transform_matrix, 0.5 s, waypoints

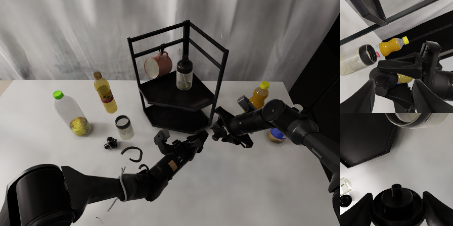R 369 -138 147, 27 48 -83, -46 -70 -55, 55. L 322 -64 190, 75 -66 -11, -21 -38 90, 45. Camera 2 1 717, 62 5 -79, 5 -100 -3
right matrix: 0.847 -0.459 0.269 0.369 -0.531 -0.696 0.484 -0.138 -0.035 -0.553 -0.832 0.147; gripper: 0.055
left matrix: 0.633 -0.205 0.747 0.322 0.653 -0.378 -0.657 -0.064 0.417 0.903 -0.105 0.190; gripper: 0.045

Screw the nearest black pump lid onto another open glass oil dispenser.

right matrix: 0.804 -0.521 0.286 0.376 -0.584 -0.604 0.543 -0.127 -0.110 -0.603 -0.790 0.165; gripper: 0.050
left matrix: 0.600 -0.190 0.777 0.314 0.708 -0.328 -0.626 -0.077 0.374 0.925 -0.062 0.172
